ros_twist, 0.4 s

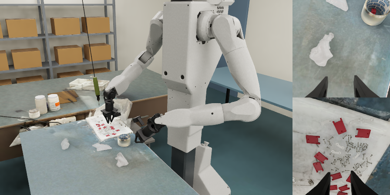R 241 -479 96, -1 -7 -100, 100 -3 -1, 27. L 360 -59 160, 6 -66 -75, -100 -9 -1, 34. Base. Head -55 55. Camera 1243 872 882, -67 -66 -34, -70 71 0

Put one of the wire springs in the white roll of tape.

right_twist: {linear: {x: -0.022, y: -0.117, z: -0.001}, angular: {x: -0.16, y: 0.01, z: 0.06}}
right_gripper: {position: 0.029}
left_twist: {linear: {x: 0.000, y: 0.000, z: 0.000}, angular: {x: 0.00, y: 0.00, z: 0.00}}
left_gripper: {position: 0.034}
cmd_vel: {linear: {x: 0.000, y: 0.000}, angular: {z: 0.000}}
head: {pan: 0.00, tilt: 0.00}
